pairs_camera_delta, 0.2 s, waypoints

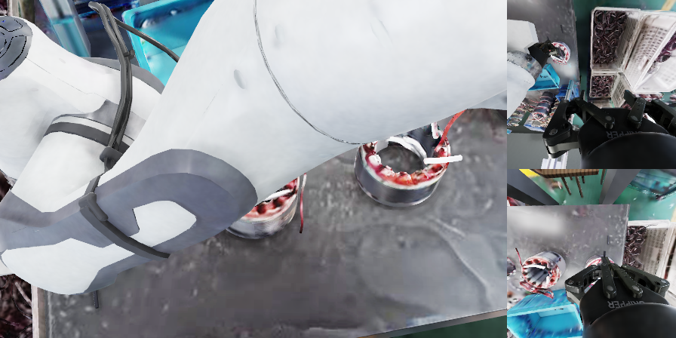R -185 76 782, 3 48 88, -99 16 -5, 3. L -410 -10 537, -9 0 100, -97 22 -9, 88. Camera 856, -3 -45 -89

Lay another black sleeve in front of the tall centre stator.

R: position x=-1 y=+37 z=+33 rotation rx=+1.8 ry=-1.0 rz=-1.2 grip=-3
